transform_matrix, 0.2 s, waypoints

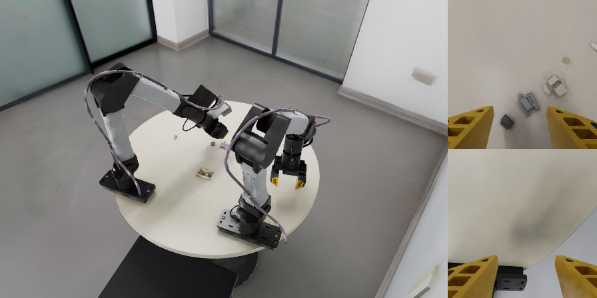R 171 -300 80, -17 -5 -98, 16 -99 2, 56. L 339 12 87, 55 -36 -75, -54 -84 1, 53. Camera -507 -349 877, 66 27 -70, 38 -93 0
right matrix: 0.972 0.160 -0.173 0.171 0.153 -0.987 -0.053 -0.300 -0.179 0.025 -0.983 0.080; gripper: 0.056
left matrix: 0.637 -0.536 0.554 0.339 -0.401 -0.844 -0.357 0.012 0.659 0.005 -0.752 0.087; gripper: 0.053

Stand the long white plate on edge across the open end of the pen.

right matrix: 0.980 0.054 -0.194 0.169 0.053 -0.999 -0.008 -0.329 -0.194 -0.002 -0.981 0.076
left matrix: 0.282 -0.865 0.416 0.355 -0.554 -0.500 -0.665 -0.089 0.783 -0.043 -0.620 0.085; gripper: 0.052
